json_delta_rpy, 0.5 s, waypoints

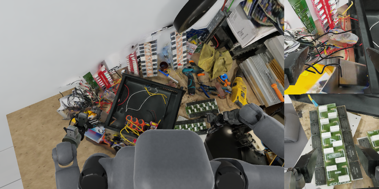R 253 -258 94, -5 60 -80, 100 9 1, 63. L 298 338 183, 80 -20 -57, -25 -97 -2, 88. Camera 38 56 1267, 31 2 -95, 3 -100 -1

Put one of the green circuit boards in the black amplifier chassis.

{"right": {"position": {"x": -9.3, "y": 33.0, "z": -48.9}, "rotation": {"roll": -1.0, "pitch": 0.4, "yaw": 2.9}, "grip": 0.69}}
